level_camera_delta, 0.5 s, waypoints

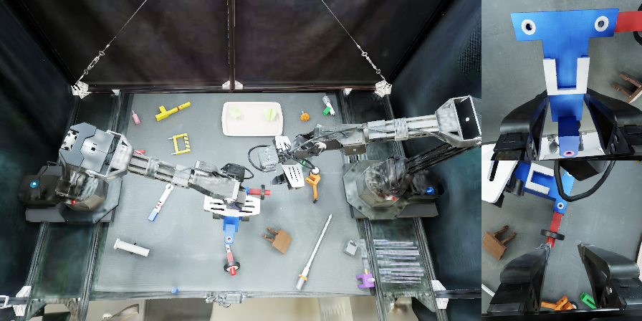R 98 821 324, -49 87 -10, -24 -2 97, 33. L -13 897 221, 0 100 0, 100 0 -8, 44. Camera 974, 1 91 42, 100 -2 0

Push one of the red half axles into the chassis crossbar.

R502464504504495508501 L497495501499510500456
